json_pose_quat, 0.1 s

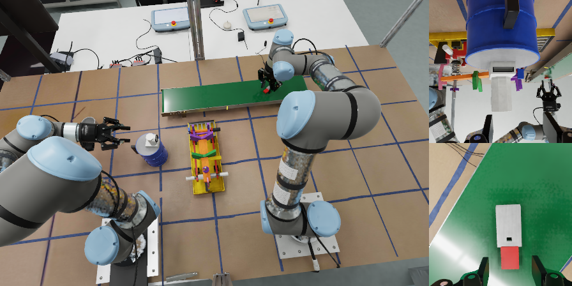R 666 -347 103, 0 0 -100, -82 -57 0, 48. L 409 314 234, 3 -92 -38, 100 3 0, 56. Camera -36 -11 1019, 42 -3 -91, -11 -99 -2
{"right": {"position": [0.666, -0.347, 0.103], "rotation": [0.000, -0.886, 0.464, 0.001], "gripper": 0.048}, "left": {"position": [0.409, 0.314, 0.234], "rotation": [0.399, 0.578, 0.596, -0.389], "gripper": 0.056}}

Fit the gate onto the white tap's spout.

{"right": {"position": [0.666, -0.347, 0.097], "rotation": [-0.001, -0.886, 0.464, 0.003]}, "left": {"rotation": [0.398, 0.577, 0.597, -0.389]}}
